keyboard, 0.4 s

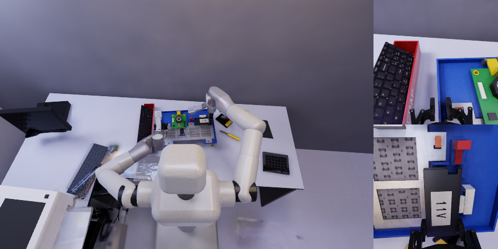R 151 1181 737, -1 100 5, -7 -5 100, 52. L -176 1191 713, -5 55 83, 100 -1 7, 19. Camera 1288, 0 86 51, 100 0 0

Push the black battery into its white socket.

R> f5 s1 x41 L> f5 x19
